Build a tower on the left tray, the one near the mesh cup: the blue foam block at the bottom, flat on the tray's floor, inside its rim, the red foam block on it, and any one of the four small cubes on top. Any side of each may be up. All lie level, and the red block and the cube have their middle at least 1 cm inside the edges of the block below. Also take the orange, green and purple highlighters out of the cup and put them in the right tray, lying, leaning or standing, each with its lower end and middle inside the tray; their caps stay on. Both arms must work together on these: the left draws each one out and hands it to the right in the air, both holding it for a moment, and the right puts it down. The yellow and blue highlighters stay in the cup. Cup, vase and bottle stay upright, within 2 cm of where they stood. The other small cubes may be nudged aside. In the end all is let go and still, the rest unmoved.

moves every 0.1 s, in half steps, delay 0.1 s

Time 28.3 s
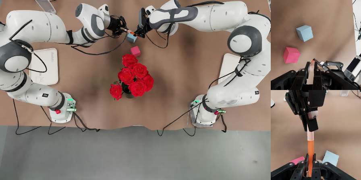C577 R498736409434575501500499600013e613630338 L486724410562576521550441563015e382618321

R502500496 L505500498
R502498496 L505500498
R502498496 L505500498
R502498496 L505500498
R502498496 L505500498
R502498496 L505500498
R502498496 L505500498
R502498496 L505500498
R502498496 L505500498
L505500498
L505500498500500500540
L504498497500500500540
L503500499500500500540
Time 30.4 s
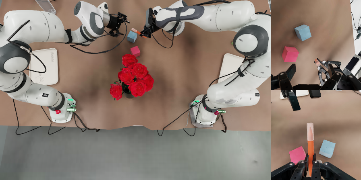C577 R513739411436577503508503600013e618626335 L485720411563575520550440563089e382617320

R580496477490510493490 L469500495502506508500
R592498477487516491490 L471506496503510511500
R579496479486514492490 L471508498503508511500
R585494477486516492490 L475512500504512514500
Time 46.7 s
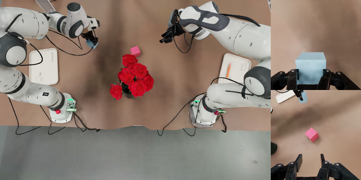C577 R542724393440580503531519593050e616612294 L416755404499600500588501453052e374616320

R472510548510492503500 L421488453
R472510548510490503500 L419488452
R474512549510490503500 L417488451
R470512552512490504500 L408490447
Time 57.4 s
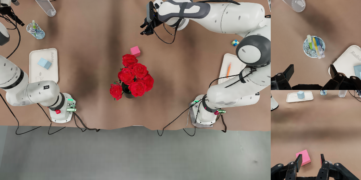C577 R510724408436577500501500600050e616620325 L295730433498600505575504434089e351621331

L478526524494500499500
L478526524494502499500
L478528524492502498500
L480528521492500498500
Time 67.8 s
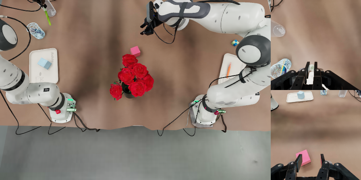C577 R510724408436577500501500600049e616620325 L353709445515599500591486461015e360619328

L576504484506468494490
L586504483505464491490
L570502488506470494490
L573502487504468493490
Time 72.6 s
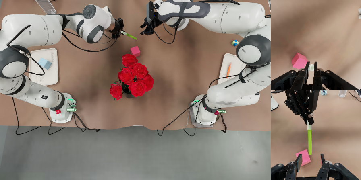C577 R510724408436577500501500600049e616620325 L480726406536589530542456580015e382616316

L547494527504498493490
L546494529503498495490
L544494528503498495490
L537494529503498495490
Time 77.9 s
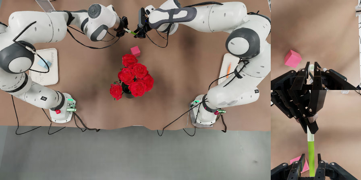C577 R499736409437577500500500600035e611628336 L486725410538587531539454580015e384618320

R502500501500500500464
R502500501500500500467
R502500501500500500477
R503500499500500500486
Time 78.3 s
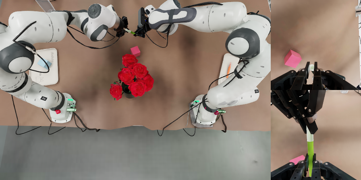C577 R499736409437578501501500600013e611628336 L486725410538587531539454580015e384618320

R503500499500500500486
R503500499500500500486
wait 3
L501500498500500500540
L501498498500500500540
L501498498500500500540
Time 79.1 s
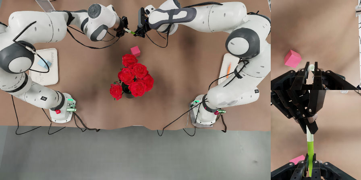C577 R499736410437578501501500600013e611628336 L486725410538587531539454580027e384618320

L501498498500500500534
R524500497 L492490498500500500524
R547502498 L483484498500500500515
R574506489496504498490 L479480498500500500506
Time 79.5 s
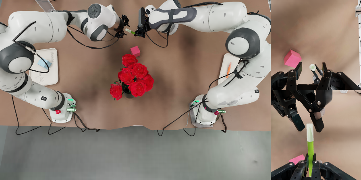C577 R501737410437578501502500600013e612628336 L486724410538587532539454580060e384618320

R591504478495508497490 L475482496
R602500466493510496490 L473486495
R579494463496506495490 L479492493
R581492455494508494490 L481494492500504504529
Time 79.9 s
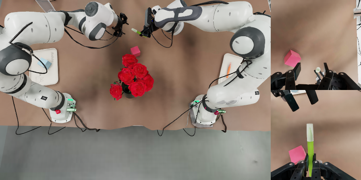C577 R513739411438579503508503600013e615626334 L484721411539587532538454580061e383617318

R583492447492512494490 L484496492500506504529
R593494441489516492490 L484496492500506504525
R581494446490512493490 L486498492498506504515
R585492448489514492490 L492506489499508506506
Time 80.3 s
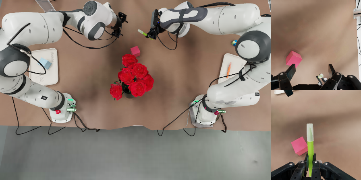C577 R524740407441581504516507598013e617621327 L482720410538587531540454580089e382616316

R587492447488518493490 L499514486497512510500
R595494444486522492490 L507520483498514512500
R579494449488518493490 L507518488499512511500
R582494449486520492490 L514518491499514511500
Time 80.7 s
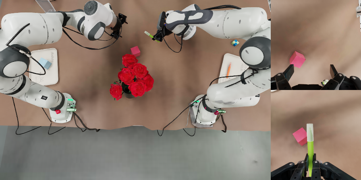C577 R536742403445583506526511596013e618618319 L482722407535589528545457579089e382616316

R585494448486522492490 L518522492498518512500
R595494446486524492490 L523528492499520515500
R580492452488520493490 L524526497498518512500
R582492453488520493490 L527528496499518511500
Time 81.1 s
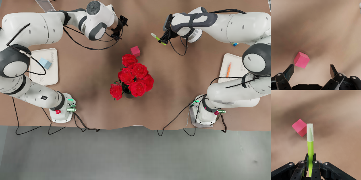C577 R548743399449586506536515592013e618615312 L482725405532591525552461576089e383616317

R583492451487522495490 L529528497499518511500
R591494449487524495490 L530530495498520512500
R576494455488520496490 L526526498499516511500
R578492456489522494490 L528526499499516511500
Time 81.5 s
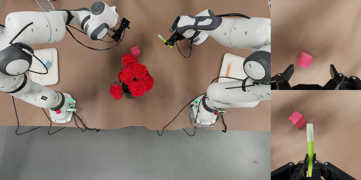C577 R560744395453588507546518587013e618613304 L484728403529593522559465573089e384617319

R579492454489524494490 L526528498498518512500
R587494451488526496490 L527530496498520512500
R574494455490520497490 L525526500497516510500
R575494456490522497490 L527526501497516510500
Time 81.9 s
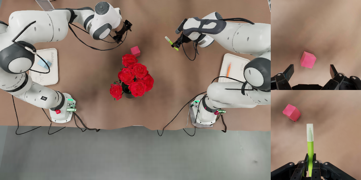C577 R572746391457590508556520580013e617612297 L486730401526595518565469570089e385619321

R576494455488524496490 L525528500499516511500
R585496452488526496490 L526528498498518512500
R570494458491520495490 L525526500500516509500
R575494456491520495490 L527526501498516508500
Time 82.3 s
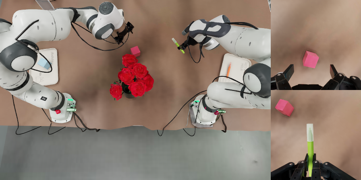C577 R583747387460591508566522572013e616612291 L487733399522596515570473566089e387620323

R578496456489522494490e494502440 L525526500497516510500
R589498452488524493490e494504440 L525528500499516511500
R575496458489520494490 L524524502500514509500
R573498457489520494490 L525526500500514509500
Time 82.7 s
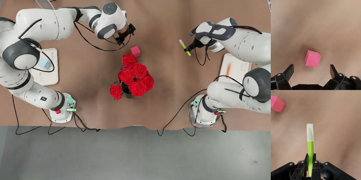C577 R595748383464593509574523563013e616612286 L489735397520597513574477563089e389621325

R576498455490520493490 L522526501497516510500
R587500451489524492490 L522528501497516510500
R573498457489520494490 L523524503498514508500
R575496458491520495490 L523524503500514509500
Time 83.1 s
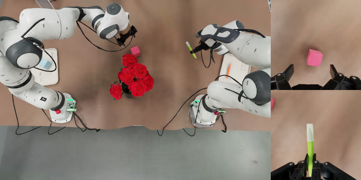C577 R606749379468594509581522554013e615612283 L490737396517598510578481559089e390623327

R577498457489522494490 L521526502500514509500
R588500454490524493490 L522526501500516509500
R572498459491520495490 L521524502499514506500
R572498459491520495490 L521524502499514506500
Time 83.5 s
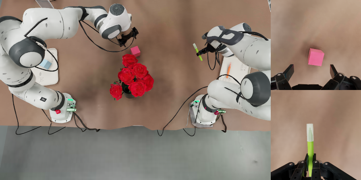C577 R618750375473596509588521543013e614613280 L491739394514599508582484556089e392624329

R575498458489522494490 L520524504498514508500
R585500455490524493490 L521526502498514508500
R569500460491520495490 L520522504499512506500
R572500459491522495490 L520524504501512507500
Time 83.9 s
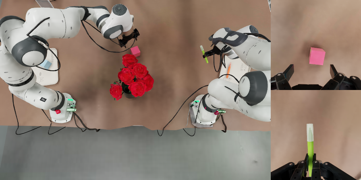C577 R630751371477597508593519533013e613613280 L493741393512599506584487552089e393626330

R575500458491522495490 L520524504500512509500
R584502457490526493490 L520524504500512509500
R568500462491520495490 L520522506499512506500
R571500461492522494490 L520524506499512506500
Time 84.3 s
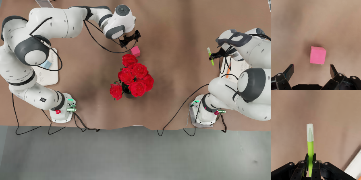C577 R642752367481598507596517521013e612613280 L494743392509599505586490549089e395627332

R575502461492522494490 L517524507499512506500
R585504459492526494490 L518524505499512506500
R571502465494522494490 L518522505501510507500
R575506465494522494490 L518522505501510507500
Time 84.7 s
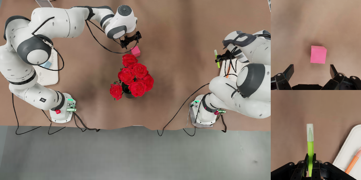C577 R653753362484599506598515510013e611613282 L494744391507600503588492547089e396628333

R578508465493524492490 L518522505501510507500
R588512463491526491490 L518524505499512506500
R572512471492522494490 L516522508500510504500
R574514472494522494490 L516522508500510504500
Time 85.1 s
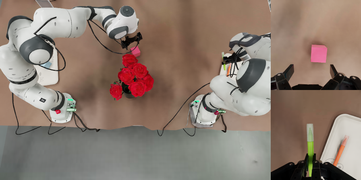C577 R664753357489599505599511498013e612613285 L495745390505600502590494544089e397629334

R579514474494524494490 L516522508502510505500
R591512474495526493490 L517522507502510505500
R576510481496522495490 L515520506502510505500
R577512482496522495490 L515520506500508504500
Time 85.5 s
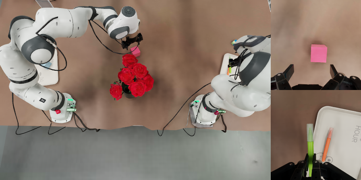C577 R676755353494600504599506486013e614612289 L496746390504600501591496542089e398630334

R580514482494524494490 L514520508500508504500
R589518477494526494490 L514520508500508504500
R570516483495520497490 L514518508500508504500
R564534487496518498490 L514518508502508505500
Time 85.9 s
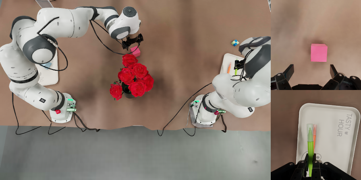C577 R687756349498600502597502474013e620612293 L496747389503600500591497541089e399631335

R560552489496518498490 L514518508502508505500
R553556490496516498490 L513518509503508504500
R539564496497512501490 L513520509501508503500
R523566503499508502490 L513520509501508503500
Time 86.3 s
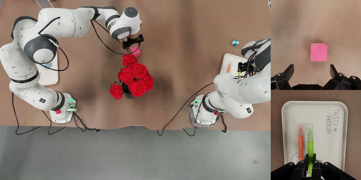C577 R694762346501600500594499467013e629612298 L497747389502600500592498540089e399632335

R514562508 L513520509501508503500
R509554509 L513518509501508503500
R506538510 L511518508503506504500
R506530510 L511518508502506505500
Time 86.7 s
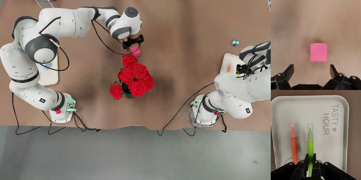C577 R696770345500600500594500465013e640613301 L497748389502600499592498538089e400632336

R506526510 L511518508502506505500
R505524507 L513518509502508505500
R503520506 L511516508501506503500
R504520505 L509514509
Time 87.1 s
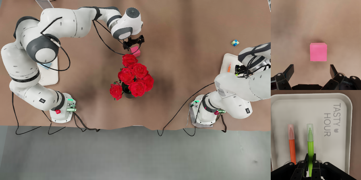C577 R696773346500600500594500465013e644614303 L498749389500600499593500537089e401633336

R506520506 L507512508
R507522504 L504510509
R507518504 L505508507
R506514501 L504506505
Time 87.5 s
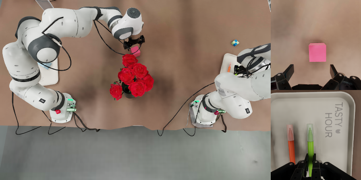C577 R696775346500600500594500466013e647615303 L498750389500600499593500535089e401634337

R506510501 L503504504
R506506501
R506504501
R506502501500500500516
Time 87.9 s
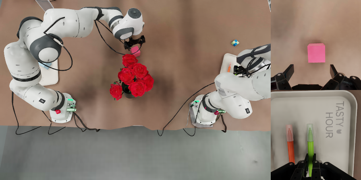C577 R696776347500600500594500465013e649615304 L499751390500600500594500535089e402635338

R506502501500500500516
R504502500500500500516
R503502499500500500508
hold
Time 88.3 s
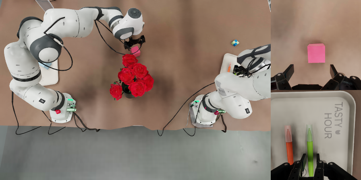C577 R696776347500600500594500465030e649615304 L499751390500600500594500535089e402635338

hold
hold
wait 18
R500484500 L501520507500498500500
R500468500 L505538516500496500500
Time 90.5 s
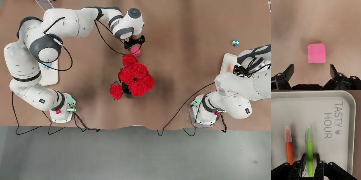C577 R696776347500600500594500465030e649615304 L499751390499600500594501535089e402635338

R500454500 L508566523
R496444500 L517590527501494498500
R490450497 L525584525500494496500
R488448498498498504514 L530586520501494494500
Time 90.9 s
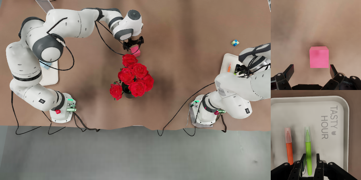C577 R698771347501600501593499464030e644614302 L496759391497600499593503536089e404638340

R485448499498498504514 L531582519501494494500
R482450504498500504512 L532576517503494495500
R483452511 L531574514503496495500
R482464534500506504500 L531554514503496495500
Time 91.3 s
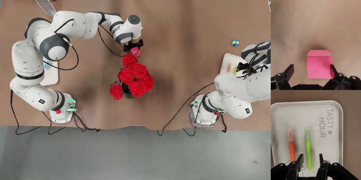C577 R699765347502600500593498463044e638612301 L497768392498600499593503536089e406642342

R481474556500514504500 L527540512503496495500
R484484577499522506500 L522536510502496496460
R483490591499526506500 L519536508499496497460
R485496596499528506500 L514536508499496497460
